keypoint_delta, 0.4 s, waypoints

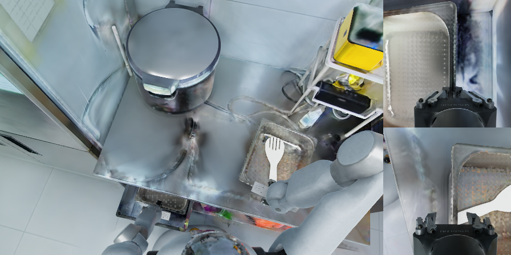R 332 1198 208, 11 96 24, 40 -26 88, 64. L -174 1745 213, 5 96 26, -25 26 -93, 12. Camera 1821, 1 92 39, 100 -1 0

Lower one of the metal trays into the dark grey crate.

R500500500502499504498501496 L499500501504498510498504488
